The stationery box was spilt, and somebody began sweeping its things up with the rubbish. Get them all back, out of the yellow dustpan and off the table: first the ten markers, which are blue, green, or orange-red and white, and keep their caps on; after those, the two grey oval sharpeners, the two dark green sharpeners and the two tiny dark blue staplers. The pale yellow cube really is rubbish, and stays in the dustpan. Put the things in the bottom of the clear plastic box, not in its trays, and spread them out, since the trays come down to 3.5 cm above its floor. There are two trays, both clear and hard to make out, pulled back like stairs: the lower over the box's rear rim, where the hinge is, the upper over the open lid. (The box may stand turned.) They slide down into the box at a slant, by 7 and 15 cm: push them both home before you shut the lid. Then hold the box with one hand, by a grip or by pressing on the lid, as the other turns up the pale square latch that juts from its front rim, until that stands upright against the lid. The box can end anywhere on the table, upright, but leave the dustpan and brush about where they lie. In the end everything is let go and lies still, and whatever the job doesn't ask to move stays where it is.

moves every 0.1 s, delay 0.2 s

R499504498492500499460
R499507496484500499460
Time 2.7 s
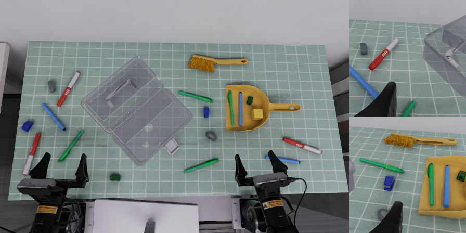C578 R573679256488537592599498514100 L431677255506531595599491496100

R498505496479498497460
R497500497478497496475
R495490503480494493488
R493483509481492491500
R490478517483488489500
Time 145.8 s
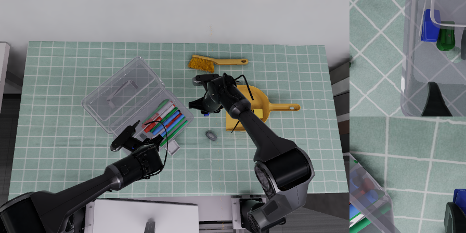C578 R541701295501600496599500512016 L482697256490599511566498575036

R464474478499489506490 L482498480497484489500
R462482477499489506490 L484499482496484490500
R460487476498488506490 L485500482496485490500
R472489483498492505490 L491499487497489492500
R472490483499492506490 L491499488497490493500
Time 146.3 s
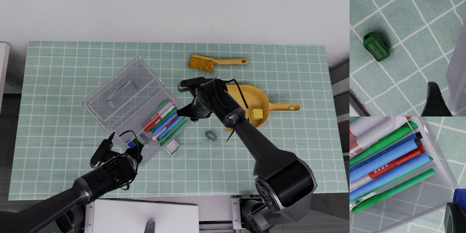C578 R527695286495600495596506527016 L474698247499600506550495586036

R469490481499491506490 L490500488497489493500
R463490478499489507490 L488501485497487492500
R471491483499491505490 L492500489497490494500
R470491484499491506490 L493500489497489494500
R467491483499491506490 L492501489497488494500
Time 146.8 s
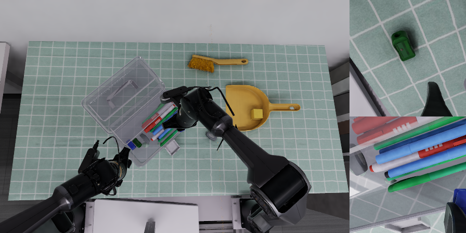C578 R517694279491599491592511539016 L469699243505600503540495591036

R462493479499489507490 L489502486496486493500
R470495483499492505490 L494501490497489494500
R470496483498492505490 L494501490497488494500
R467496482498491505490 L493502490497486494500
R464496481498490505490 L491503488496484494500
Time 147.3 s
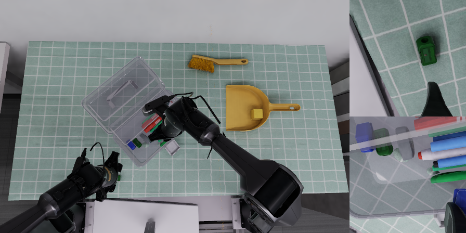C578 R504693271487598488584518551016 L464700238511599500527497596036

R471496483498491504490 L494502490497487495500
R475498485498493504490 L499499495498492497500
R478500488499494504490 L503498498499495498500
R480501489499495504490 L504497499500496498500
R482500490499495504490 L504497499500497498500
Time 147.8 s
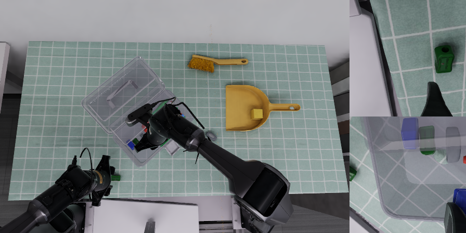C578 R494694265484598484577522560016 L460702235515599498515500599036

R483499493500496504490 L504497499500497498500
R484498496500497504490 L503498500
R485497497500498504490 L502498500
R486497497500498504490
R486497497500498504490
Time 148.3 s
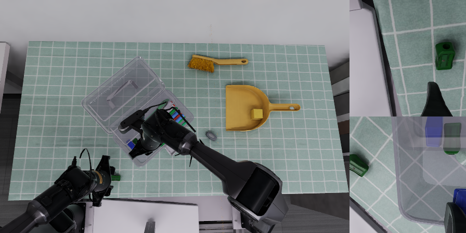C578 R489696261484597482573524564016 L461701235517599498512500599036

R486497496500498504490
R489497498500498504490
R491496500500499503490
R493495501
R494495501
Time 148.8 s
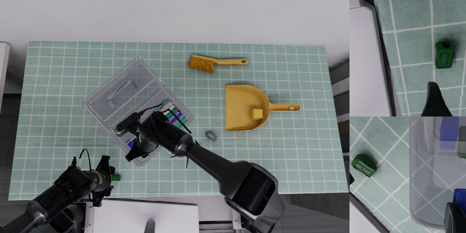C578 R487697259483597481571525566016 L461701235517598498512500599036

R495495501
R495495501
R495496500
R497497500
R498498500
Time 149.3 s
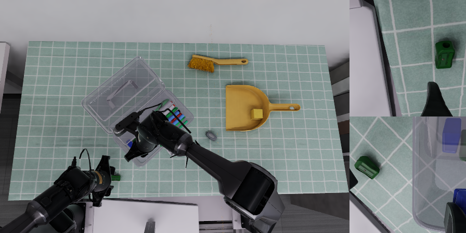C578 R486696260482597481571526566016 L461701235517598498512500599036

hold
hold
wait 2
R501512496506501500490 L501510501500498500507
R501524493511502500490 L502520502499496500507
R499531494510502499490 L501526502499495500500
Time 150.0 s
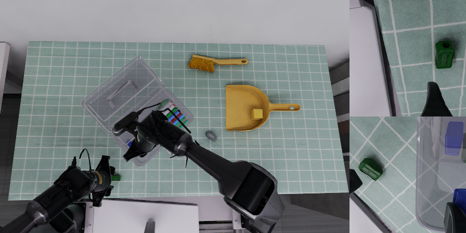C578 R485696259480596482570527566016 L461701236518598499512499599039

R499528498507502499490 L499528500498496501500
R498522502504502500490 L499525499498497502500
R501517502 L499517498
R502516502 L498514497
R502515501 L497514496
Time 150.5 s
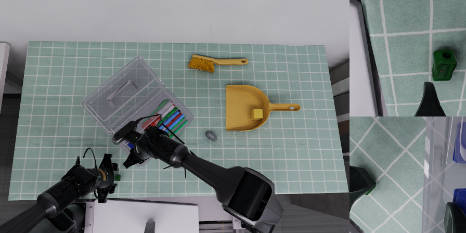C578 R483705257480597490571521568016 L462709237518598500506499600042

R502515500 L497514495
R503515500 L497513495
R503514499 L497513495
R503513500 L496513495
R503513499 L496513496
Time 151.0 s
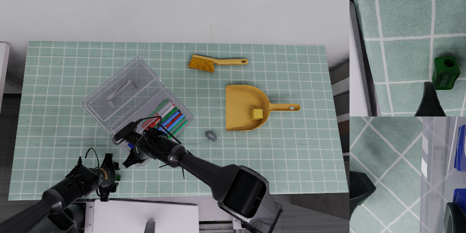C578 R483710257480598491571521567016 L463713238518598500504499600042

R503511499 L496510496
R503508499 L497508495
R504506499 L496506495
R504505500 L496506494
R504504500 L496505494
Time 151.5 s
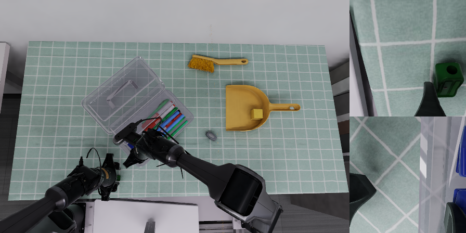C578 R482713257480598492571520567016 L463714238519598500504499600042

R504504500 L496505494
R504503500 L497504496
R502502500 L498503497
hold
hold
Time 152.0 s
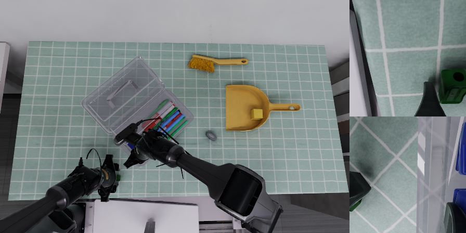C578 R483714257481598491571520567016 L462716237517599498505501600042

hold
hold
R501500500500500500514 L500500500500500500460
R501500500500500500511 L500500500500500500460
R500500500500500500507 L500500500500500500473
L500500500500500500483
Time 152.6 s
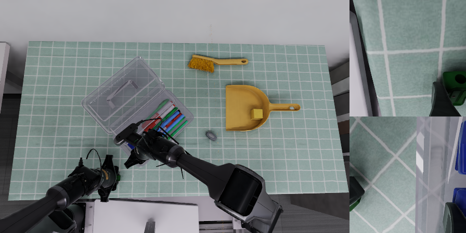C578 R483714257481598491571520567022 L462716236517599498505501600023

L500500500500500500483
L500500500500500500483
R502489501
R505477502
R509462502 L500488500
R512450503 L500476500
R521453508500499499500 L505466505501505500490
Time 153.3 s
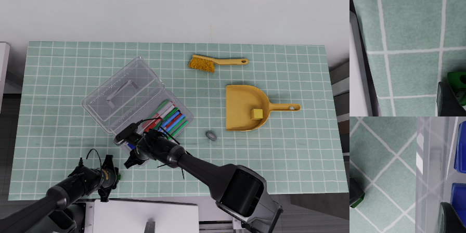C578 R484710257481598491571520567026 L462716236517598498505501600018

R531462511501498498500 L510461510501509502490
R534471511501498497500 L511463513501510502490
R539483510502496496500 L512469515501512503490
R544492509501495494500 L513474516501514503490
R547496509501495494500 L514477517501516503490
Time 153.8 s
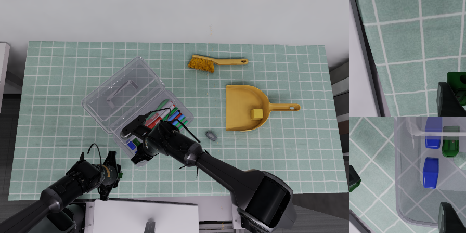C578 R492696261481598493571519568026 L465704239517599497513501599018

R548498510501495494500 L515480518500517504490
R547498510502495495500 L515481518500517504490
R546499510502495495500 L514481518500516504490
R546500510501495495500 L514483517500516504490
R546501511501495495500 L514484517500517504490
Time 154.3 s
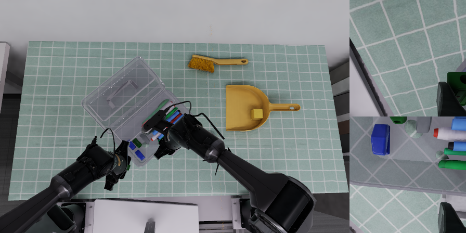C578 R511695266489599494569512572026 L473695247513599493534502594018

R546502510501495495500 L514485517499517504490
R546503510501495495500 L514491518499517503490
R545504510502495495500 L514497518499517503490
R542504509502495496500 L513501517500516503490
R530502506501496497500 L508500512500511503490
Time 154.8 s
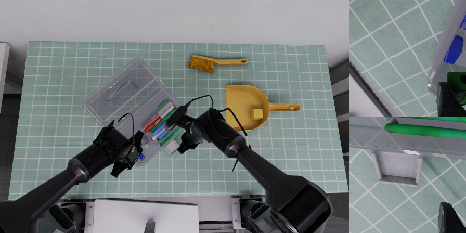C578 R530697270495600495566507575026 L480692254508599489554505584018

R524502507501497498500 L507501511500509502490
R521501507502497498500 L506502510500509502490
R521501507502497498500 L506503510500509502490
R518500506502497499500 L505502509501507502490
R515500505 L503501508501506501490
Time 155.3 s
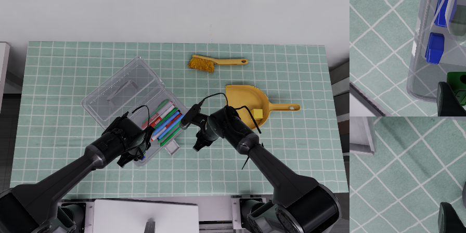C578 R540699273499600495563504577026 L484695258505599486565507576018

R512499504501498499500 L502500506501505501490
R511499504 L502499506501505501490
R510499503 L503499507501504501490
R511500503501498499500 L503499507501504501490
R510500503 L502499507501504501490
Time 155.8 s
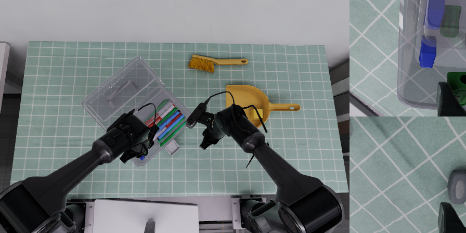C578 R545699274501600496562503578026 L486697260504599485569508572019

R507499502 L501498505501503501490
R505498501 L500497504
R503498501 L499496503
R502498501 L499495503
R502497501 L499495503
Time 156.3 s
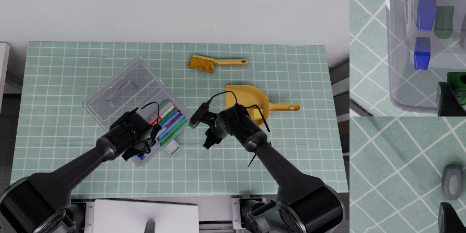C578 R547700275501600496561503579026 L487698261503599485571508570019

R502497501 L498496502
R502498501 L499497501
hold
hold
hold
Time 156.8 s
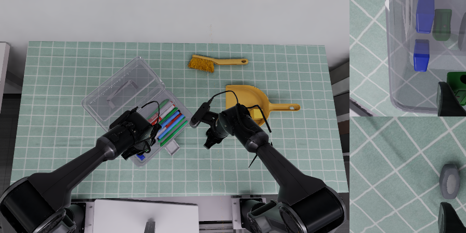C578 R547699275501600497561502579026 L486697261502599486571508569019

hold
R500508500500504500520 L504498502502500502490
R499516501500507500520 L509497503503500504490
R499523502500510500510 L509499502503500505490
R498527503500512500500 L507504501502499505490
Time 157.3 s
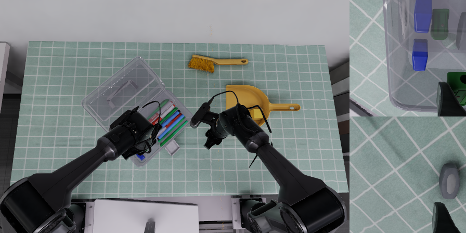C578 R548701275501600497562502578045 L488696262501599488573508568019

R498528502499511500500 L503512499500498505490
R498528501499509500500 L501518498498498506490
R499526501499506499500 L499523496496499507490
R499524500500504500500 L499524496495499506490
R498520500 L498522496495499505490
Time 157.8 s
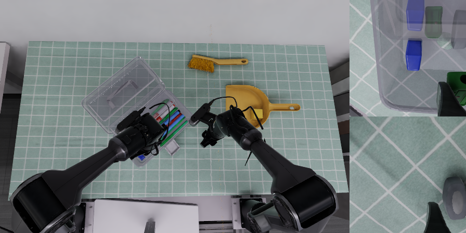C578 R548710276501600497570501571046 L489699262495599488572512568019

R498514499 L498518497497499504490
R498508499 L499515497498499503490
R498505499 L500513498
R498504498 L500513498
R498504498 L500513498499498501490
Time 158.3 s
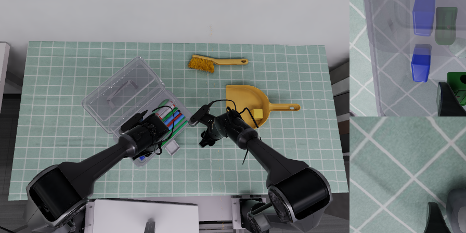C578 R548714276501600498572501570046 L489706260488598483572521567019

R499505498 L499514498
R499504499 L498513497
R499502499 L499510498
L499508498
L499507498
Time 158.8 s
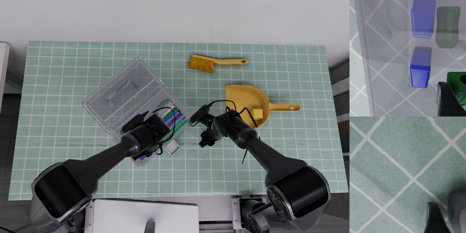C578 R548716276501600498573501569046 L489709260487598482571521567019

L499506498
L499506498
L499506498
L499505499
L499503499
hold
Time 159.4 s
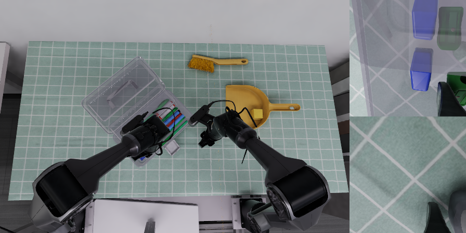C578 R548716276501600498573501569046 L489710260487598482571522567019

hold
hold
hold
R500500500499500500460 L500499500500500500517
R500500500499500500460 L500500500500500500517
R500500500500500499469 L500500500500500500513
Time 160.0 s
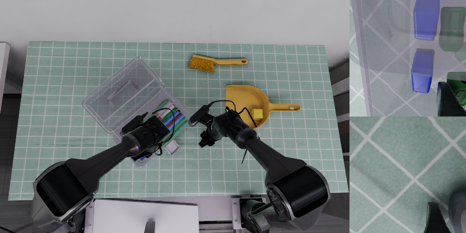C578 R548716275501600497573501569031 L488710259487598482571522568021

R500499501500500500480
R500499501500500500480
R500500500500500500480
hold
R499492501 L501487503501500499500
R499484500 L502474505503500497500
R496474500 L503458508507500493500
R494467500 L504445511510499488500
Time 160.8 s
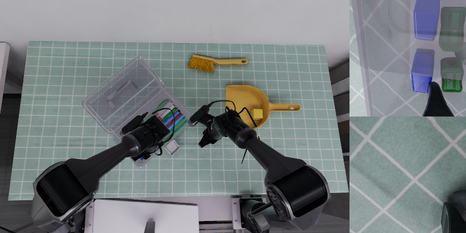C578 R548715275501600497573501569021 L488709260487598482571521568034

R485464498 L501451510509500489500
R478464496 L496462508507500491500
R475470495 L482473507503500492500
R476476495 L469479507501500492500
R478480496 L461483507499500491500
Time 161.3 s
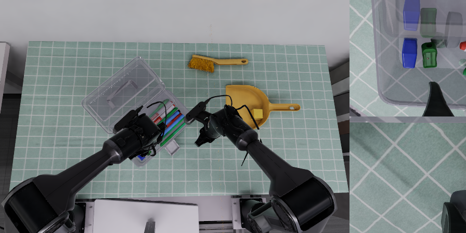C578 R542704275501600497572501569021 L489694263500600493571505570034

R485485497 L472487505500501492500
R485486497 L473488503500501491500
R482487497501500500490 L469488501501501490500
R478486497 L463487501501500488500
R484490497 L473490501502500490500
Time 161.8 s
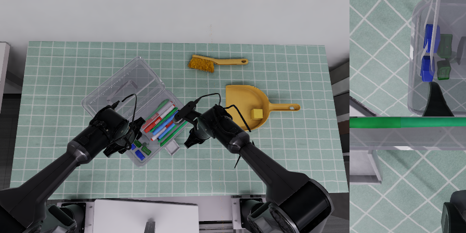C578 R532697273500600497573502569021 L473688265510599491570499572034

R483493497 L474491498503502489500
R480495496 L470492496504503487500
R476494496501500499490 L465492494505503485500
R469495495 L469495494507506482500
R464496494 L475499494509509479500
